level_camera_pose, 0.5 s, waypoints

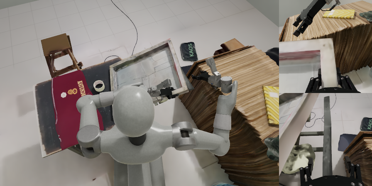R 413 983 689, -35 60 72, 90 1 44, 71. L 247 1006 551, 93 33 17, 17 3 -98, 31. Camera 1244, 0 88 48, 100 0 0
R603746422465560572590501544071 L562752388593533517517503402031

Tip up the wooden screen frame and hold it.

R603746422464560572590501544071 L559748387594530517517503402000
